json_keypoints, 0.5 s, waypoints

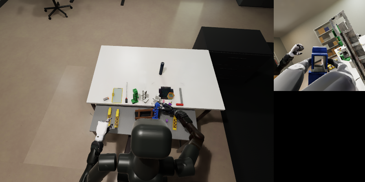R 503 -110 96, -1 96 29, 88 15 -46, 30, tips -10 84 173, -11 134 186, -17 88 124, -37 96 123, -56 103 119. L 308 263 163, 72 -44 -53, 63 10 77, 44, tips -11 89 166, -12 156 169, 6 108 114, 22 106 114, 43 109 112. Camera -90 49 1281, 53 3 -85, 6 -100 1
{"right": {"points": [504.4, -225.3, 62.1, 480.9, -114.0, 107.9, 525.0, -106.5, 84.8], "thumb": [-9.8, 84.4, 173.3], "index": [-10.6, 133.5, 186.4], "middle": [-16.8, 88.4, 124.3], "ring": [-36.7, 96.4, 123.3], "little": [-56.1, 102.9, 119.4]}, "left": {"points": [221.6, 316.3, 226.3, 328.4, 266.2, 187.6, 288.3, 259.7, 138.1], "thumb": [-10.6, 88.7, 166.3], "index": [-12.2, 155.5, 169.3], "middle": [6.1, 108.5, 113.8], "ring": [22.4, 106.3, 113.7], "little": [42.8, 108.7, 112.5]}}

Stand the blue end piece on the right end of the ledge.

{"right": {"points": [505.0, -226.4, 61.6, 475.5, -116.1, 110.8, 532.2, -106.7, 81.1], "thumb": [-9.8, 82.5, 173.9], "index": [-10.5, 136.8, 186.9]}, "left": {"points": [221.5, 316.5, 226.2, 330.2, 266.8, 189.7, 286.3, 259.6, 135.8], "thumb": [-10.6, 89.1, 166.3], "index": [-12.2, 155.2, 169.3]}}
